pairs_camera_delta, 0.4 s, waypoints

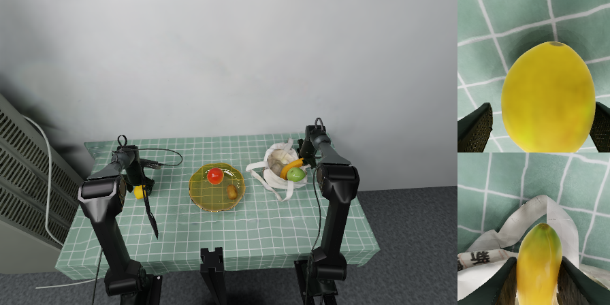R 345 40 1026, 8 51 86, 25 82 -51, 31. L -379 164 958, -7 73 67, 98 17 -8, 75. Camera 889, 0 -62 -78

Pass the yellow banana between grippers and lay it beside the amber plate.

R: position x=-5 y=-23 z=-14 rotation rx=+1.6 ry=-0.1 rz=+0.1 grip=-11 | L: position x=+8 y=-21 z=-23 rotation rx=+2.9 ry=+0.5 rz=+0.6 grip=-1
